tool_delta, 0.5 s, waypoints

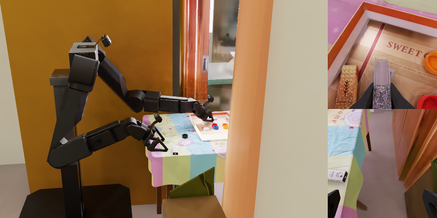R -1 689 1440, 82 56 12, 14 0 -99, 99. L 269 767 1927, 67 66 35, 47 -1 -88, 19. Camera 791, 0 34 94, 100 0 0

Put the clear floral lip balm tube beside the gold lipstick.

R500500500 L499490504501500500488
